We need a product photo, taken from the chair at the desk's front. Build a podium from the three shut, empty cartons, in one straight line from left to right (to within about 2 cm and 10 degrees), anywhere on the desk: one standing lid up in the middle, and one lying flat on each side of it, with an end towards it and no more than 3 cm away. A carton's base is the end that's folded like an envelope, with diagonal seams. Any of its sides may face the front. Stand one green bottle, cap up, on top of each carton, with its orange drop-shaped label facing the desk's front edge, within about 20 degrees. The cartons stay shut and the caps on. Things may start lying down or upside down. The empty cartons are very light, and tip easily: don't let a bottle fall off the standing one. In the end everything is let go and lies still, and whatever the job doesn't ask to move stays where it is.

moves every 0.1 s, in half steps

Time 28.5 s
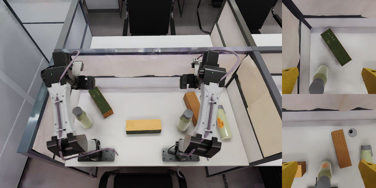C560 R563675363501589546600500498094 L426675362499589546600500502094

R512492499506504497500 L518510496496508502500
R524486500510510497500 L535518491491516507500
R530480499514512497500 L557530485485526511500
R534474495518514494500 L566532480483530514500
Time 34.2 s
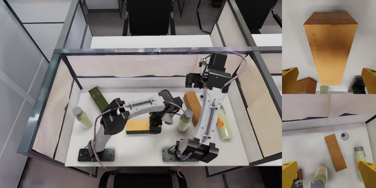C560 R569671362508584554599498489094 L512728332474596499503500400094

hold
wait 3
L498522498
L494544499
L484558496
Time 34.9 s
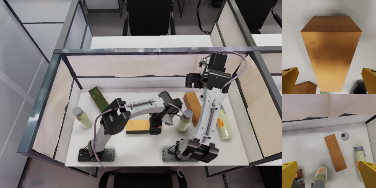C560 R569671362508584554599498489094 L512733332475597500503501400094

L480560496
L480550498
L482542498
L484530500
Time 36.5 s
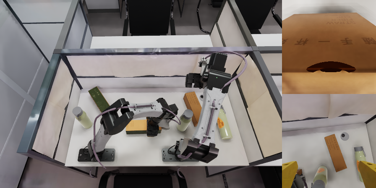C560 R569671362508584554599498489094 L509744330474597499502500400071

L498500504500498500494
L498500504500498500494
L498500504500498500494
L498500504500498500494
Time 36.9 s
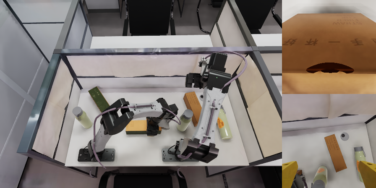C560 R569671362508583554599498488094 L509744330474597499502500400066

L498500504500498500495
L498500504500498500495
R505522506492496499500 L498478502500498500507
R509544509484492500500 L498458502
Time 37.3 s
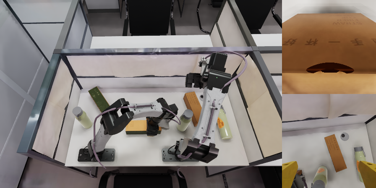C560 R570671363508583555599498489094 L508743330473596498503499400066

R511574515474488500500 L503438512506496495500
R516602521464484501500 L518420522515494485500
R516602517464484501500 L523420526518494480500
R517602512464482501500 L521422534526490475500
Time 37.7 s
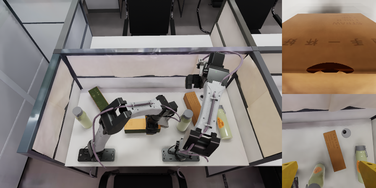C560 R571681366505590544600497495094 L508738331473596499505500400066

R517600510464482501500 L522426542532488473500
R515600509464482501500 L518432544534486473500
R515606507464482501500 L510438543534484475500
R516608504464480499500 L502444542534482477500
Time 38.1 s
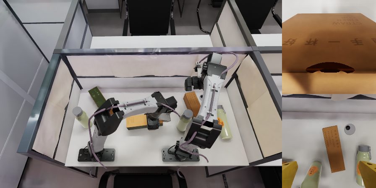C560 R573693368501595531600498503094 L511732337485598510512511401066

R516606502464480501500 L496452539532482481500
R516610500462480500500 L494450541534480479500
R516612497462480500500 L494448543536478477500
R513598493466482501500 L494448539530480479500
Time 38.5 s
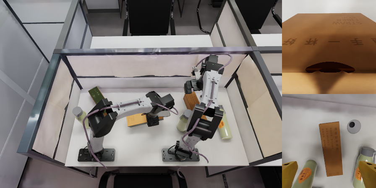C560 R575707371500599517599498511094 L512729343494597522521523405066

R511596489466482501500 L492446541532478479500
R509596491466482499500 L490444545536474475500
R507600487470484501500 L487442549540472472500
R502600484476488500500 L483436550541468470500
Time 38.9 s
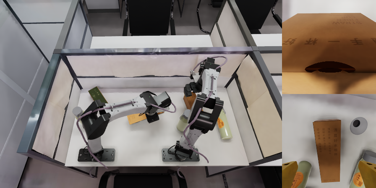C560 R578718372500600507598499517094 L512726349504593536535532412066

R498584478482490502500 L478436548539468470500
R496572478484492503500 L474438547539466470500
R496554478484494503500 L470440545537466468500
R494544478484496503500 L468440543537464468500
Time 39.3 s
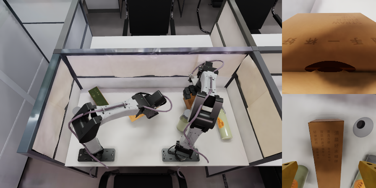C560 R578725372501600505598498519094 L510721356512584552553539424066

R494536478486496503500 L466440539537464468500
R494534478486496503500 L463440538537464468500
R494532478486496503500 L459440536535464469500
R494532478486496503500 L455440534533464467500
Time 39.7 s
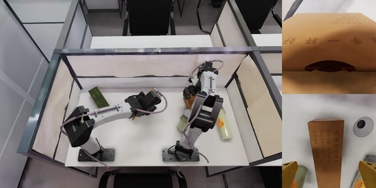C560 R578725372501600505598498519094 L507716362516573567569540440066

R494532478486496503500 L453442531533464467500
R494532478486496503500 L450444527533462465500
R494532478486496503500 L448448523533462465500
R494532478486496503500 L444450521531462465500
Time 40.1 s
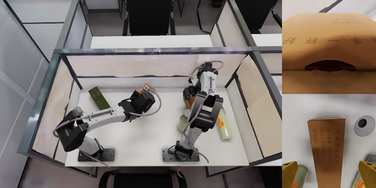C560 R578726371500600503598499519094 L502712367517559579584534457066

R497526484488496503500 L439452516531462465500
R497516490494498503500 L437454514531462465500
R497506494 L433458510531462463500
R498502496 L430462509529462463500
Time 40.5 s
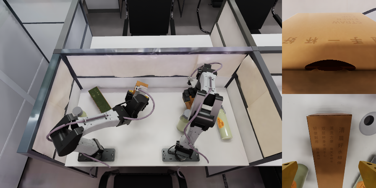C560 R577729370500600500598501520094 L494709369513545589594522475066

L428470503527464463500
L430476501527464463500
L436490498523468468500
L443500497520472474500
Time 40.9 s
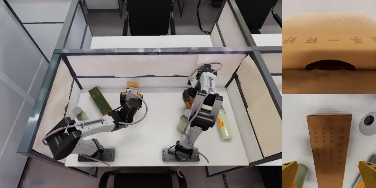C560 R577729370500600500598501520094 L486709370507532594599507491066

L457498496514478483500
L472500497511484489500
L482502498507488491500
L486510499506492495500
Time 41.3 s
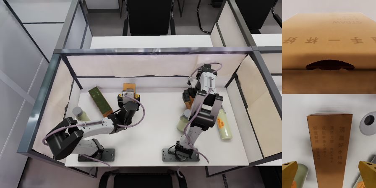C560 R577729369499600500598501520094 L483711370504528596600502496066

L488514499504492496500
L490508499502494498500
L490506499502494498500
L492504499504494496500
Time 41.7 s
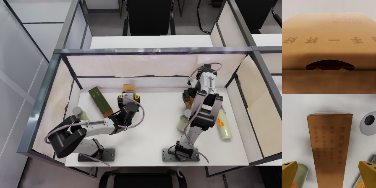C560 R577729369499600500598501520094 L482714370503528596600502496066

L492508499504494498500
L492506499504494498500
L492500499504494498500
L492494499504494498500
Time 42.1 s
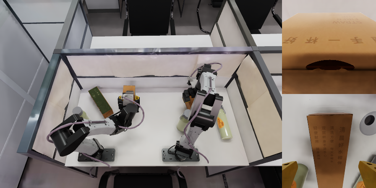C560 R577729369499600500598501520094 L482716370503528596600501496066

L492492499504494498500
L492490499504494498500
L492492499504494498500
L492492499504494498500
L492492499504494498500
L492490499504494498500
L492490499504494498500
L494490499504494498500
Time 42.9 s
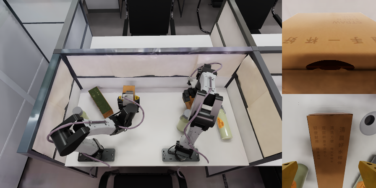C560 R577729369499600500598501520094 L482716370502528596600502497066

L494492499
L496492498
L498492498
L498492498
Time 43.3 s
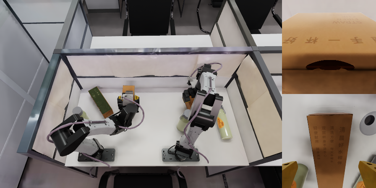C560 R577729369499600500598501520094 L481716370501527596600502498066

L498492498
L498492498
L498492498
L498492498
L498494498
L500494498
L500494500
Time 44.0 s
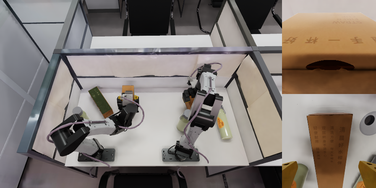C560 R577729369499600500598501520094 L481715370500527596600501500066

L500494500
L502496500
L502496500
L502496500
L500496500
L500496500
R502522498 L500496502
R504546496 L498496502502500498500
R501558494 L498500502
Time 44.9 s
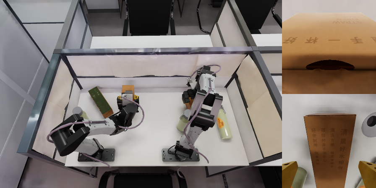C560 R577733369500600501598500521094 L481715370500526597600500500066

R499554494 L500506500
R502548496 L498510500
R502538498 L498510500
R502536498 L500510500
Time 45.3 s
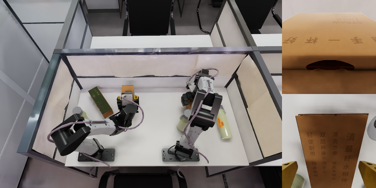C560 R577738369500600502598499521094 L481715370500525597600499500066

R502538498494500503500 L500508502
R502538498494500503500 L500510502
R502536498494500503500 L498510500
R502532498 L498508500
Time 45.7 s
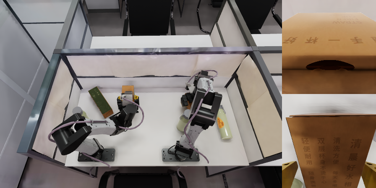C560 R577741369500600501598500521094 L481716370500525597600499500066

R502532498 L498508500
R502534496 L500506502
R502530496 L498508502
R502526496 L498506502
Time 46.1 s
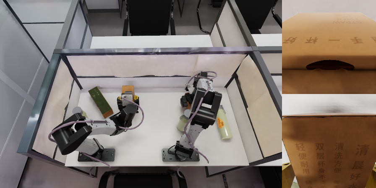C560 R577744369500600501598500521094 L481716370500525597600499500066

R504520498 L498506500
R504518498 L498506500
R502518498 L498506502
R502518498 L500504502
R502518498 L500504502
R502518498 L500504502
R504518498 L500504502
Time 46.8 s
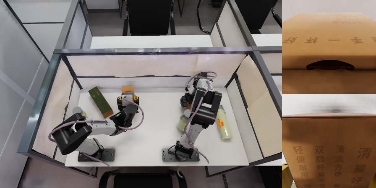C560 R577745369500600500598500521094 L481716370500525597600499500066

R504514498 L500504502
R504508500
R504504500
R502504500
R502504500
R502504500
R502504500
R502504500
R502504500
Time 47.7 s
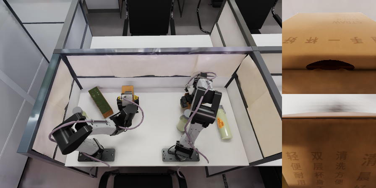C560 R577746369499600499598501521094 L480716370500525597600500500066

R502504500
hold
hold
hold
R502500500500500500495 L500500500502500500528
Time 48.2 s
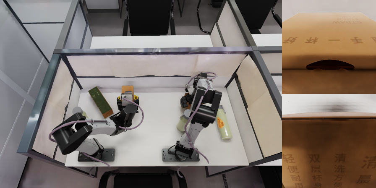C560 R577746369499600499598501521093 L481716370500525597600499500072

R502500500500500500495 L500500500502500500528
R500500500500500500494 L498502498500500502515
R500500500500500500494 L496502498
R500500500500500500494 L496502498
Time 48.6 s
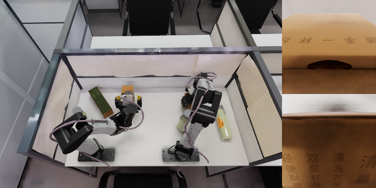C560 R578746369499600499598501521084 L481716370501525597600499499093

R500500500500500500494 L496502498
R500500500500500500494 L496502498
R500500500500500500494 L496502498
R500500500500500500494 L496502498
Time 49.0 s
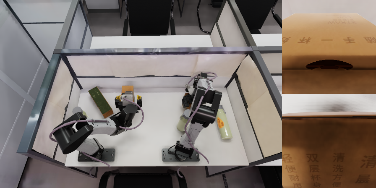C560 R578746369499600499598501521075 L481716370501525597600499499093

R500500500500500500494 L496502498
R500500500500500500494 L496502498
R500500500500500500494 L496500498
R500500500500500500494
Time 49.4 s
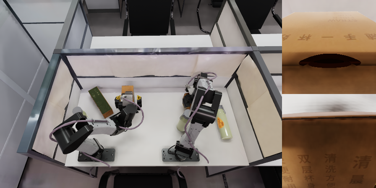C560 R578746369499600499598501521067 L481717370501525597600499499093

R498500500500500500494
R498500500500500500494
R498500500500500500495
R498500500500500500495
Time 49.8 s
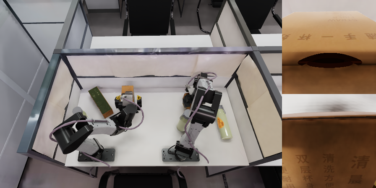C560 R578746369499600499598501521066 L481717370501525597600500499093

R498478500500500500507 L498494480
R498458500 L498488462
R507434509506508499500 L499476442
R515414527514518499500 L501466430505498489500
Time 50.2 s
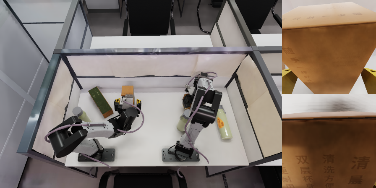C560 R577744367498600495598503520066 L480717364501528596600506497093

R526418542524532498500 L501456428509494485500
R529428548528544499500 L500448432510490479500
R524444542526546502500 L502424458513482471500
R518454539524546504500 L508394481518476458500
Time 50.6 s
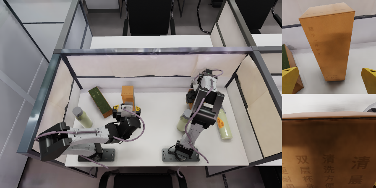C560 R581739370498600501600502502066 L480714353499529596600508498093

R514456539524542504500 L516376497519476450500
R514454541524542502500 L503382514511476451500
R512454543524544502500 L488390527504478453500
R512454541524540500500 L491406529502482458500
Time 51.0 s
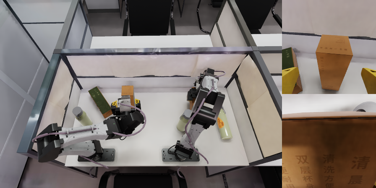C560 R583738373498600507599503483066 L478699355492526596599494510093

R508454539522542502500 L477428538490484461500
R504452538522546502500 L466450545477488468500
R503452536522540500500 L474460541479492468500
R495450537520542500500 L473464537477494466500
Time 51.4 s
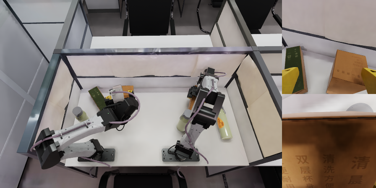C560 R584738376500599511593504465066 L470694362483539591597489523093

R487450535520546500500 L463474536471494471500
R487450533518538498500 L475474529479496474500
R477450532518540498500 L476478526477496472500
R466450527516546500500 L464486525470494477500
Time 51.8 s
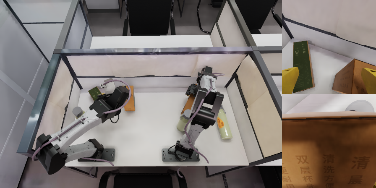C560 R580737378500599513585507448066 L459694365479555581593487533093

R474452525516538499500 L474484525478496478500
R461452518512544499500 L476494524476498478500
R451456511508550499500 L466508523468496481500
R459458510508540499500 L478502520479498486500
